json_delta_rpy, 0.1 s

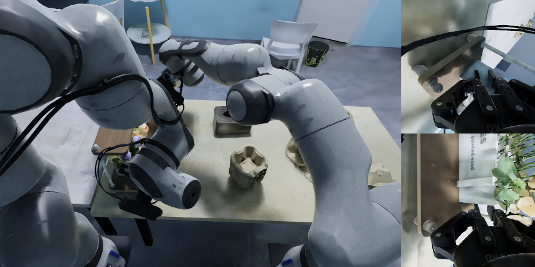R 582 278 89, -31 73 -61, -6 63 77, 22. L 263 258 82, 50 68 -54, -6 65 76, 23. Camera -182 14 780, 67 0 -74, 4 -100 3

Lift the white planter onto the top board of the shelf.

{"right": {"position": {"x": -0.2, "y": 0.0, "z": 5.2}}, "left": {"position": {"x": 0.0, "y": 0.2, "z": 5.3}}}
